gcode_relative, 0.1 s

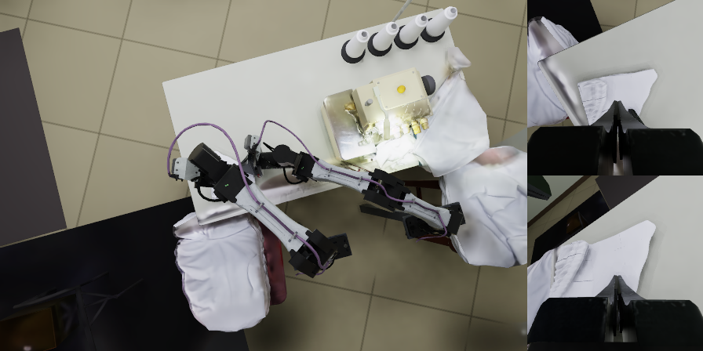R 359 410 31, 22 96 -20, 85 -29 -45, 0. L 350 491 135, 21 50 -84, 93 -36 1, 0. Camera 263 350 1072, 5 -2 -100, -26 -97 0

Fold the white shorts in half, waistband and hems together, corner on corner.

T1 G91 G1 X0.8 Y0.6 Z12.7 A0.8 B-0.8 C0.3 S0.0
T2 G91 G1 X-0.7 Y1.4 Z0.7 A-0.3 B-2.5 C-0.7 S0.0
